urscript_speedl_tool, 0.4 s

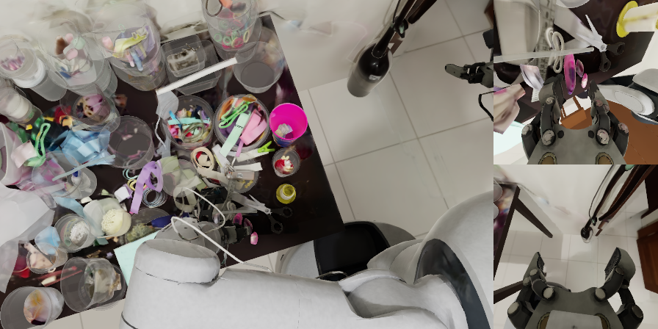R 553 827 454, -29 59 75, 93 -2 37, 121. L -21 980 32, 40 91 15, 91 -41 7, 44. Camera 1029, 0 98 21, 100 0 0

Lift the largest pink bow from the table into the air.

speedl(in_tool([0.000, 0.000, 0.000, 0.00, 0.00, 0.00]), a=5) # right
rq_move(0) # right
speedl(in_tool([0.001, 0.008, 0.017, 0.07, -0.01, 0.00]), a=5) # left
rq_move(161) # left
